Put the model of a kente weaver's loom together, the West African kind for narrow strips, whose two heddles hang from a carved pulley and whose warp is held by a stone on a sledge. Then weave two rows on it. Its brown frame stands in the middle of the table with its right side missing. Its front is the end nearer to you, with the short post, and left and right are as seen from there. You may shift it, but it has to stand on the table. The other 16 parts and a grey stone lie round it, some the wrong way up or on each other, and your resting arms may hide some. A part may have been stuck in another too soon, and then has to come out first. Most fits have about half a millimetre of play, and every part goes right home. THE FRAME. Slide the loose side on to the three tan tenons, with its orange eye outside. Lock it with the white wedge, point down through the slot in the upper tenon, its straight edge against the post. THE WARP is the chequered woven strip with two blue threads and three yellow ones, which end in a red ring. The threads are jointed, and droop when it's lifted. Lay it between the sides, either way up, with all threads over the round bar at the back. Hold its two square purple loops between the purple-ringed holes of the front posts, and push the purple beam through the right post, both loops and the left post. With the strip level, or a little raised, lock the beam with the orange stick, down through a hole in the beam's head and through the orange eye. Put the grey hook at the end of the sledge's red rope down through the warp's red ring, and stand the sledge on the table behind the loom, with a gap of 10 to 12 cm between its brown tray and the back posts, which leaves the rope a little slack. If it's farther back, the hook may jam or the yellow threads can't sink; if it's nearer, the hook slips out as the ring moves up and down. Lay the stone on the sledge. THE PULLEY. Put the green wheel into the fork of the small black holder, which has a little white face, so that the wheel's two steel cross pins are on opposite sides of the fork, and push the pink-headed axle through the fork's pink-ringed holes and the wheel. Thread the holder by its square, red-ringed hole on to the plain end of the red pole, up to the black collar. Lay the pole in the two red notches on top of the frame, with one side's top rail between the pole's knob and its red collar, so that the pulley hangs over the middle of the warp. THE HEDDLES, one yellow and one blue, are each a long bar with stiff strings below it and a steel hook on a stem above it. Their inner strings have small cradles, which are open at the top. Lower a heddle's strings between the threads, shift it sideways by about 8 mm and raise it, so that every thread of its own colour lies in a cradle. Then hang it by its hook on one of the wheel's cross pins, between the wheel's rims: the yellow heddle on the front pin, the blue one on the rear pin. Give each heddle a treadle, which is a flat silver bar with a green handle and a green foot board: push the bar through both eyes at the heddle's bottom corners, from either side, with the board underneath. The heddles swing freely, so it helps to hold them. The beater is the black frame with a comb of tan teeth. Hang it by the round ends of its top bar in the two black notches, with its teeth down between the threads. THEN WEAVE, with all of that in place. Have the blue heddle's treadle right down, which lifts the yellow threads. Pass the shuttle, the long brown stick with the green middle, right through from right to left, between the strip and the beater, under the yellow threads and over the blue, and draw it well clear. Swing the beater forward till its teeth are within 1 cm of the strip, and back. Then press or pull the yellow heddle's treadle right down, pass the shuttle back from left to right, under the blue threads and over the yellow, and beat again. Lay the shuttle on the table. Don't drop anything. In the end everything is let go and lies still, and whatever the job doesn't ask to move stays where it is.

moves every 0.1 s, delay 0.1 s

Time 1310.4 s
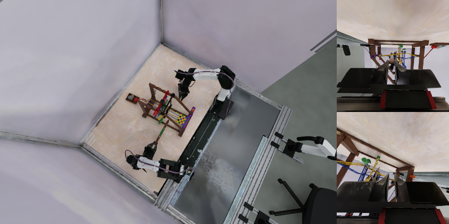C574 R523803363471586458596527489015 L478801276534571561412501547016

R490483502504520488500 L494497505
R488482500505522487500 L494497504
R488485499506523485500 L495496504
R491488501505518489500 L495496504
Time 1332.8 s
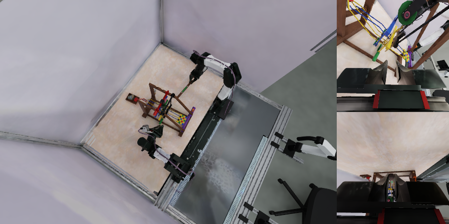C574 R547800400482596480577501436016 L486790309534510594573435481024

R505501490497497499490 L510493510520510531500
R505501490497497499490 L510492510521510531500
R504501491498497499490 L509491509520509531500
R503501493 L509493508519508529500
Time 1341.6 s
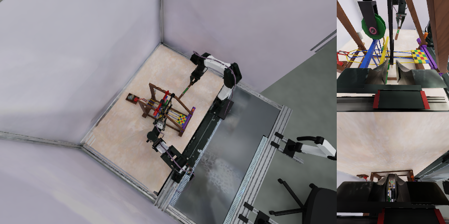C574 R549800398483596477578499438016 L494787324547500589589500453018

L500500500500500500487
L500500499500500500489
L500500499500500500489
L500501499500500500489
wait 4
L504501498499500497490
L507502496497500495490
L513501493495500491490
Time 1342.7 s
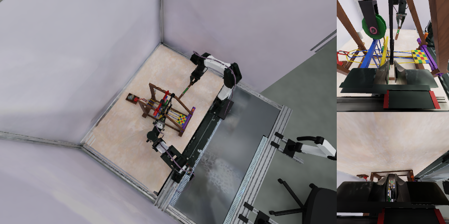C574 R549800398483596477578499438016 L494787324546500589589500454012

L518501490493500487490
L524499486490500482490
L526498485489500480490
L521498487491500484490
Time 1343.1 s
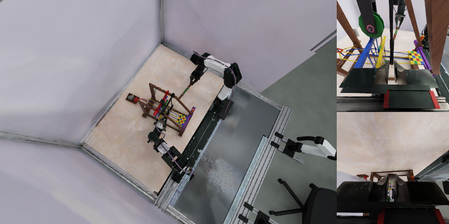C574 R549800398483596477578499438016 L497787323546500589588489454012

L519497488492500485490
L518497489492500486490
L518496489492500486490
L515497491493500489490
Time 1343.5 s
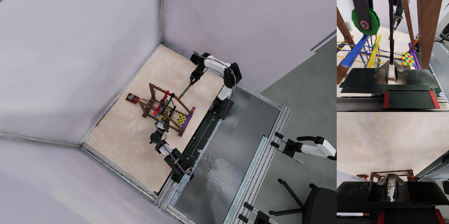C574 R549800398483596477578499438016 L502786320546500589586476455012

L513497492494500490490
L513497492495500490490
L514497492494500489490
L512497492495500490490
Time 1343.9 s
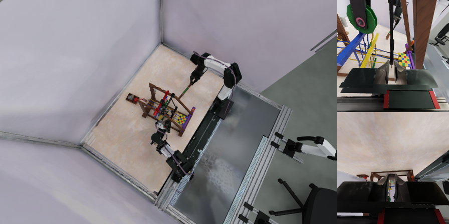C574 R549800398483596477578499438016 L504785319547501589584469456012

L511497493495500491490
L511497493495499492490
L509498494496499493490
L508498495497499494490
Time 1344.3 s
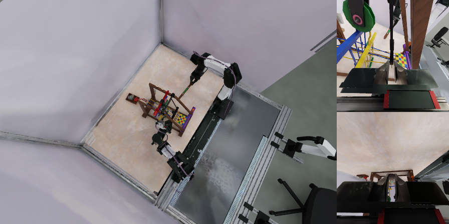C574 R549800398483596477578499438016 L506784318547501589582463457012

L506499496498500495490
L505499496498500496490
L505499496498500496490
L505499496498500496490
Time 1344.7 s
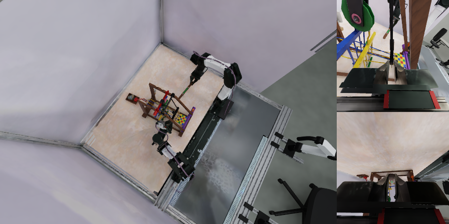C574 R549800398483596477578499438016 L507784318546501589582462457012

L505499496498500496490
L505500496498500496490
L505499496498500496490
L505499496498500496490
L505499496498500496490
L505500496498500496490
L505499496498500496490
L504500497498500497490
L504500497498499497490
L503500497499499497490
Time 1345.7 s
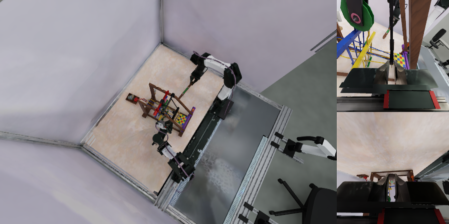C574 R549800398483596477578499438016 L507784318547501588582461457012

L503500497499499497490
L503500497
L503500497
L502500497
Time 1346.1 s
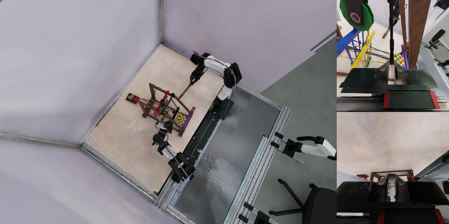C574 R549800398483596477578499438016 L507784317547501588581460457012

L502501498
L502501498
L502501498
L502501498
L502501498
L502501498
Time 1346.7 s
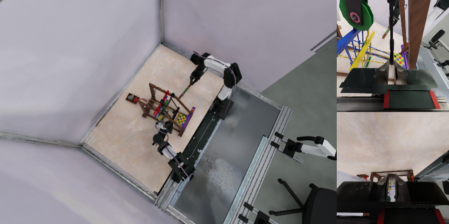C574 R549800398483596477578499438016 L507784317547500589581459458012

L501501498
L501501498
L500502498
L500502498
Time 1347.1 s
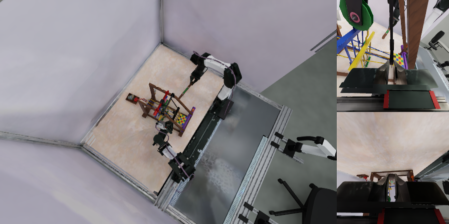C574 R549800398483596477578499438016 L508783317546500589581458458012

L500502498
L501503498499501500490
L502505498
L502505498500502500490
L501505498
L496507501502502505490
L491510504504502509490
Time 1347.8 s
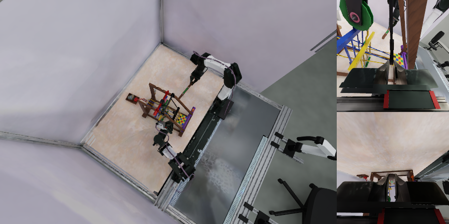C574 R549800398483596477578499438016 L508783317546499589581459458012

L484512508506502514490
L479513511508502518490
L484512508506503515490
L484510508506503514490
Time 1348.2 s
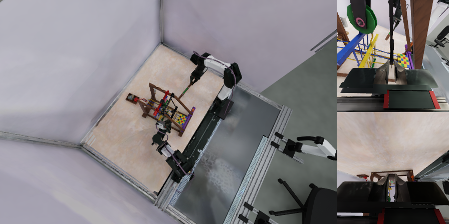C574 R549800398483596477578499438016 L504785319545499589585471457012

L486509507505503513490
L485509507505503513490
L488509506504503510490
L490508505503503509490
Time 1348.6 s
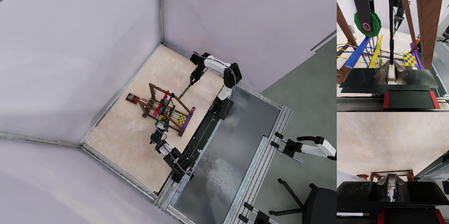C574 R549800398483596477578499438016 L500786321545499589588483456012

L491508505503503508490
L491508504503503509490
L490507505503503509490
L493507503502503507490
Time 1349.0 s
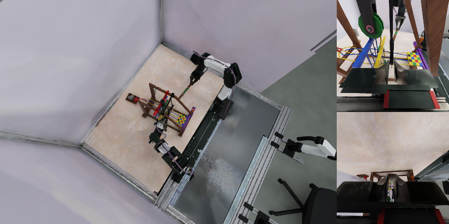C574 R549800398483596477578499438016 L497786323545499589589490455012

L494507503502503506490
L494507503501503506490
L495507502501503505490
L496507501500503504490
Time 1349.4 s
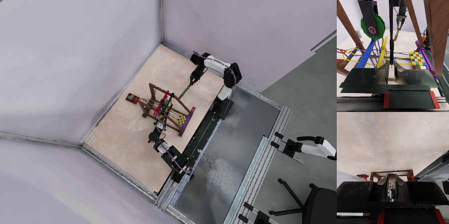C574 R549800398483596477578499438016 L496786324545499590589495455012

L497507501500503503490
L498507501500503503490
L498507501500503503490
L498507501500504503490
L498507501500503503490
L498507501500503503490
L499507500499503502490
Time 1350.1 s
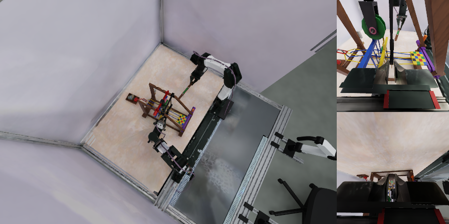C574 R549800398483596477578499438016 L495786324544499590589496455012

L499507500499503502490
L499507500499504502490
L499507500499503502490
L499507500499503502490
L499507500499503502490
L499507500499503502490
L499507500499503502490
L500507500499504502490
L501507499499503500490
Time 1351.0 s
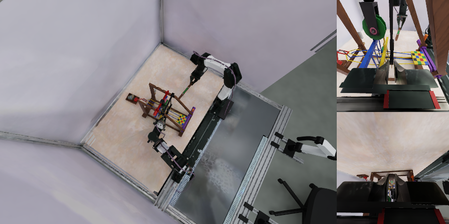C574 R549800398483596477578499438016 L495786324545499589589499455012

L502507499498503499490
L503506498498502499490
L503506498498502498490
L503506498498502498490
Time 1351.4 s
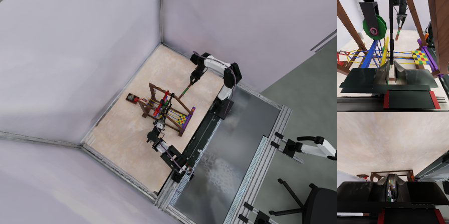C574 R549800398483596477578499438016 L494786324546499589589500454012

L504506498498502498490
R500508501 L503504499498502498514
R501516502500500499490 L502502499498502498510
R502523503 L502502499498502498509
R504529502501500498490 L501497500
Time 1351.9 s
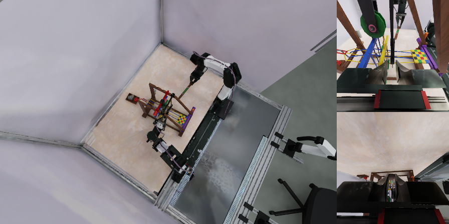C574 R548801398483596477578499438016 L495788324547501588588497453022

R505531502501500497490 L497496495
R506531503502500497490 L494497489
R506530505502500497490 L491496482501498502500
R506529504503500497490 L489495477500497502500
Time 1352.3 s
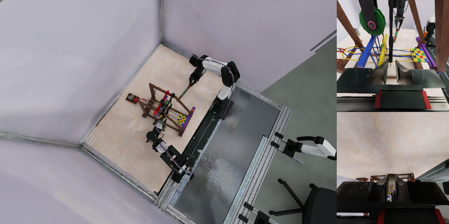C574 R548809398485596477578498438016 L494789323547501588588496453022

R506527504502500498490 L491492471497494503500
R506525503502500498490 L492487468495492505500
R506523503 L492486462492488505500
R506522502 L493492459488486504500
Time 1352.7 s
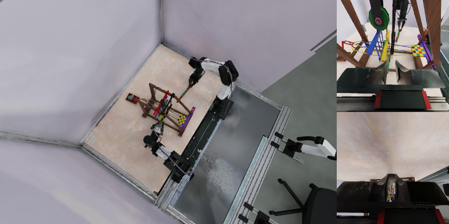C574 R548815399485596478579498438016 L489786315540505591591498460022

R507520502 L493501459485484501500
R507518501 L494507463484485499500
R508516500 L494507469486486499500
R508512500 L494504480490491500500
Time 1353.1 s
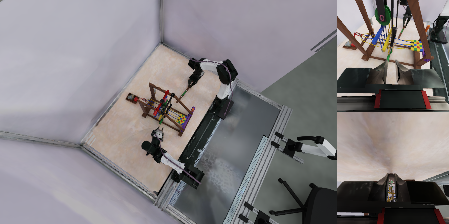C574 R548819399485596478579498438016 L487784303527516595596499473022

R508510500 L494500484492492501500
R508508500 L493496487494493502500
R508508499 L491492487495493503500
R509507498 L491489489497493505500
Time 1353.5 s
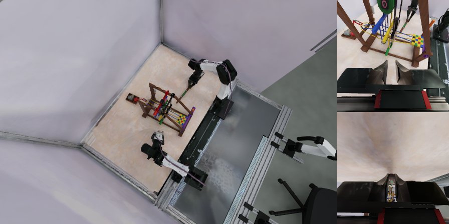C574 R548820400485597479579499438016 L487787297521525595598494480022

R509507498 L491489491498494505500
R509507498 L492490491498494504500
R509507498 L491489492498494504500
R509507498 L491489493498495504500
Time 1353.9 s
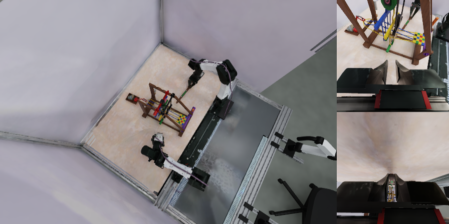C574 R547820400485597479579499438016 L486786294516529594599495484022

R509507498 L492488496499496505500
R509507498 L493489498500497504500
R508506498 L493489499501498504500
R505503499 L493488500502498504500
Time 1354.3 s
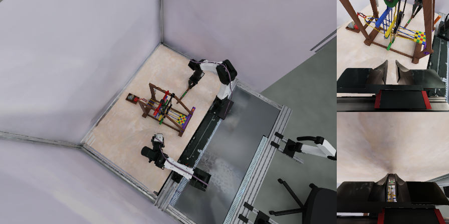C574 R549821399486597479579498439016 L486786292514532594599494487022

R503501501 L493488501502498504500
R501501502 L493488502502498504500
R501501501 L493488502502499504500
L493487502502499504500
L493487502503499504500
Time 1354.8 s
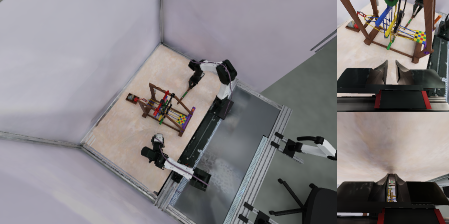C574 R549822399487597479579497439016 L486787292514532594599494488022

L493488502503498504500
L493488502503498504500
L493488502503498504500
L493488502503498504500
L493488502503499504500
L493489502503499504500
L494489502502499504500
L494489502502499503500
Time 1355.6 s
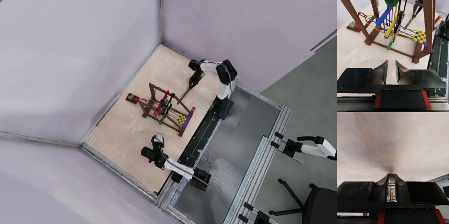C574 R549822399487597479579497439016 L486786292513532594599495488022

L494489503502499503500
L494490503502499503500
L495490502502499503500
L495490502502499503500
L495490502502499503500
L495490502502499503500
L495490502502499503500
L495490502502499503500
L495491502502499503500
L495493502
L497497501
L498499501
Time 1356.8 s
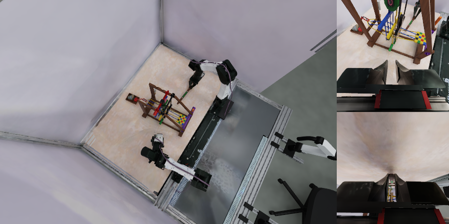C574 R549822399487597479579497439016 L485784292512531594599499488022

L498499501
hold
R500502500
R500505500
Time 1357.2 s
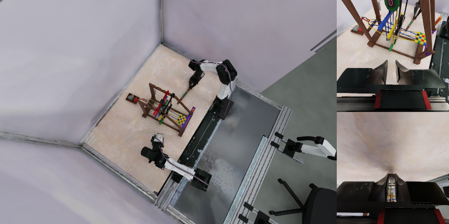C574 R549822399487597479579497439016 L485784292512531594599499488022

R500506500
R500507501
R499505501
R499504502
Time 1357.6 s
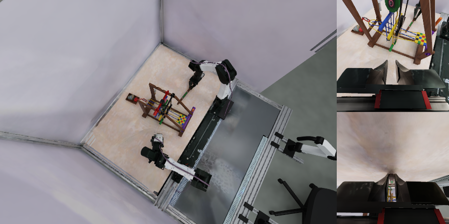C574 R550824399487597478579497439016 L484783292511531595599499489022

R499502501
hold
hold
hold
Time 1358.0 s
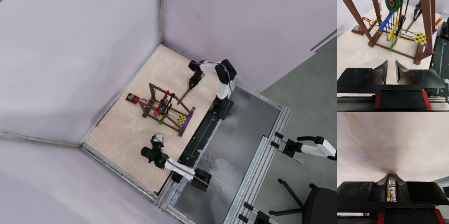C574 R550825399487597479579497439016 L484783292511531595599499489022

hold
R500500501501500500520
R500500500500500500520
R500500500500500500519
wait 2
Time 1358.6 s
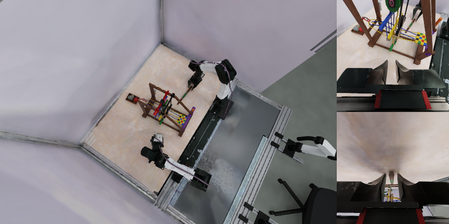C574 R550825399487597479579497439034 L484783292511531595599498489022

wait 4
R499488500
R499477500
R495463498
R490450499501499501500
R483439497502498503500
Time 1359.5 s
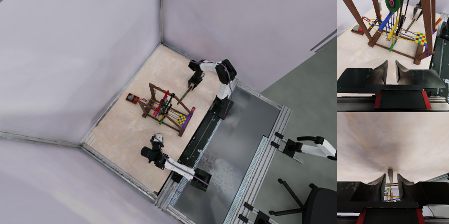C574 R550821399488597477579495439034 L484783292511531595599498489022

R480435491501497502500
R477434483499496501500
R477433479498496500500
R478433478497497500500
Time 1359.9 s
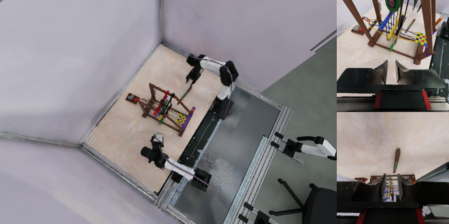C574 R543805399486597480582500442034 L484783292511531595599498489022

R479432478497498500500
R480433477496498500500
R480435476495498500500
R480439475494497498500
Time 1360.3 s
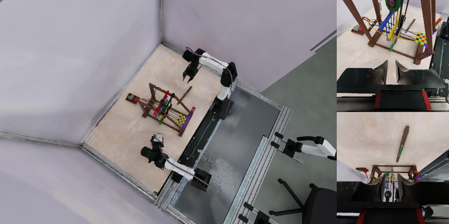C574 R535787397484597482584504446034 L484783292511531595599498489022

R481444474494498500500
R489462477494499499500
R499478480494501498500
R504491486494502497500
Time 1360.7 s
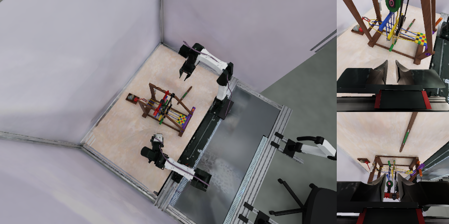C574 R527770393481596481586506450034 L484783292511531595599498489022

R501494490496502498500
R498494492497501500500
R497494493
R497494494
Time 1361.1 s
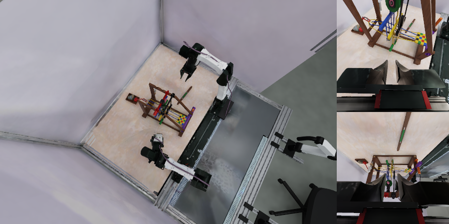C574 R529769392484596478586503449034 L484783292511531595599498489022

R497494494
R497494494
R497494494
R497494494
R497494494
R497494494
R498495495
R499497495
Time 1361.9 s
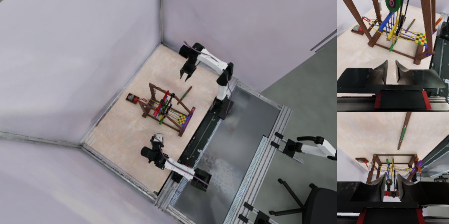C574 R528768391483596478585503448034 L484783292511531595599498489022

R501499497
R501499497
R501499497
R501499497
R501499497
R501499497
R501499497
R501499497
R502500498
R502500498
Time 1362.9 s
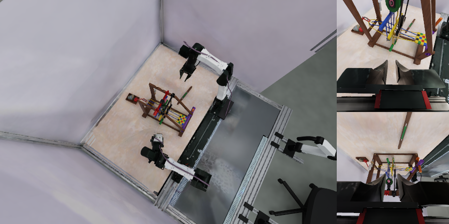C574 R527768390482596478585504448034 L484783292511531595599498489022

R503501498
R503501498
R503501498
R503501498
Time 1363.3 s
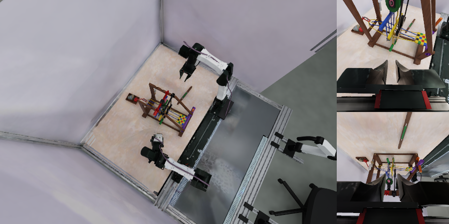C574 R527768390482596478585504448034 L484783292511531595599498489022

R503501498
R503501498
R503501498
R503501498
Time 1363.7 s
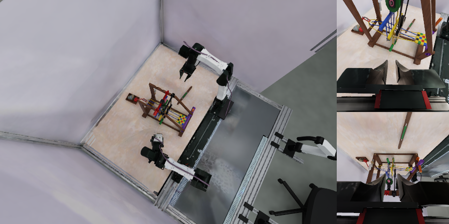C574 R527768390482596478585504448034 L484783292511531595599498489022

R503501498
R503501498
R503501498
R503501498
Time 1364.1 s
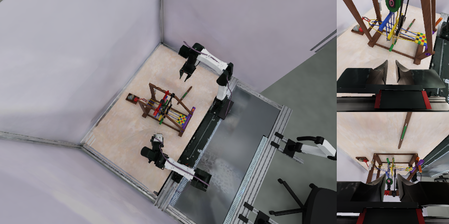C574 R527768390482596478585504448034 L484783292511531595599498489022

done
